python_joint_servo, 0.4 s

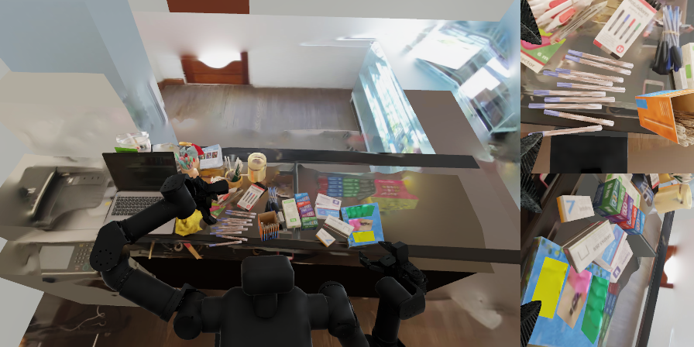R joints 23 -25 -72 -153 5 75 95, 269 -445 119, 76 28 -59, 37 -93 3, 95. L joints 47 121 71 -119 52 57 -66, 416 186 151, 4 -32 -95, -100 -5 -3, 95. Camera -115 34 1206, 57 -3 -82, -3 -100 2
right.servo_j([0.401, -0.431, -1.249, -2.664, 0.080, 1.312, 1.658])
right.gripper.move(0.095)
left.servo_j([0.824, 2.111, 1.245, -2.073, 0.901, 0.994, -1.151])
left.gripper.move(0.095)

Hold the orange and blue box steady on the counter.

left.servo_j([0.845, 2.187, 1.247, -2.050, 0.945, 0.978, -1.124])
